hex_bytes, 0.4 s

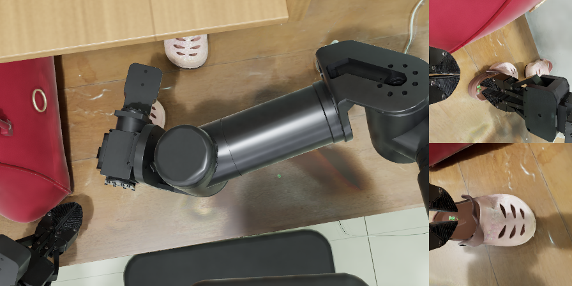R -145 1023 130, -13 99 3, 97 13 -19, 12. L -225 981 48, 39 62 69, 87 0 -49, 0. Camera 1069, 0 99 16, 100 0 0

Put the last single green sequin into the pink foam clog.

8048007E48088047FDDEC800800800800800800FFF
